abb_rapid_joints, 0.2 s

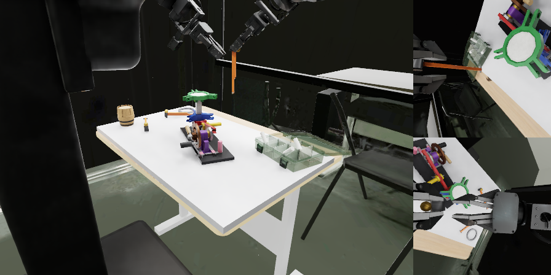R joints 113 -139 -108 -96 -25 13 72, 415 -20 334, -30 63 -72, 86 50 9, 18. L joints 95 123 84 -128 -92 -37 -15, 390 40 306, 35 -61 -71, 86 50 0, 26. Camera -279 -695 402, 59 71 -40, 77 -64 0
T_ROB_R: MoveAbsJ [112.8,-139.0,-108.3,-96.4,-25.4,13.0,71.9], vmax, fine, tool0;
T_ROB_R: g_MoveTo 18.2;
T_ROB_L: MoveAbsJ [95.1,123.4,83.9,-127.7,-91.6,-37.4,-15.4], vmax, fine, tool0;
T_ROB_L: g_MoveTo 25.7;

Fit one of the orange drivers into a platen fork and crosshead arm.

T_ROB_R: MoveAbsJ [112.7,-140.8,-107.9,-95.4,-25.7,14.5,72.1], vmax, fine, tool0;
T_ROB_R: g_MoveTo 0.0;
T_ROB_L: g_MoveTo 25.8;
